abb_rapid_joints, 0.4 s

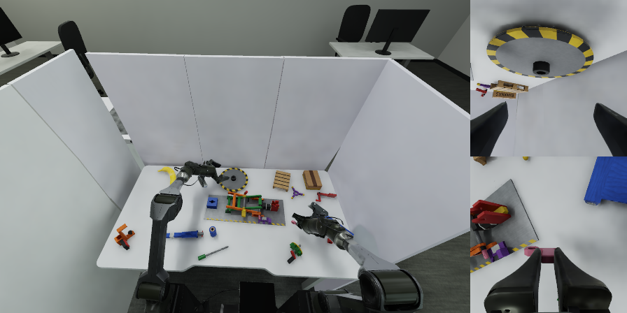R joints 7 82 -33 13 22 25, 284 -257 99, 41 14 -90, -43 -84 -33, 14. L joints -2 139 -112 -65 50 -85, 572 128 97, 41 -71 -57, 86 51 -3, 99. Camera -95 19 944, 68 4 -73, 5 -100 0
T_ROB_R: MoveAbsJ [6.9,81.8,-33.2,12.7,21.8,24.9], vmax, fine, tool0;
T_ROB_R: g_MoveTo 14.1;
T_ROB_L: MoveAbsJ [-2.2,139.4,-112.0,-65.1,50.4,-85.5], vmax, fine, tool0;
T_ROB_L: g_MoveTo 99.0;

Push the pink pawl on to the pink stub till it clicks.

T_ROB_R: MoveAbsJ [37.7,90.0,-45.7,-12.2,38.3,50.4], vmax, fine, tool0;
T_ROB_R: g_MoveTo 0.0;
T_ROB_L: g_MoveTo 99.6;
